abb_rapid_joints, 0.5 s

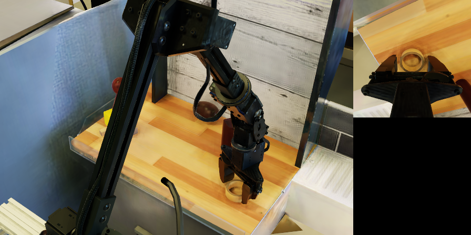R joints -2 30 23 3 35 15, 317 -10 20, 2 0 -100, 34 94 0, 51. Camera -185 -262 601, 62 48 -62, 61 -79 0
MoveAbsJ [-1.6,30.3,23.1,3.5,35.3,15.3], vmax, fine, tool0;
g_MoveTo 51.1;

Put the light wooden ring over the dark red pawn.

MoveAbsJ [-1.6,30.6,23.2,3.9,34.6,14.4], vmax, fine, tool0;
g_MoveTo 44.5;
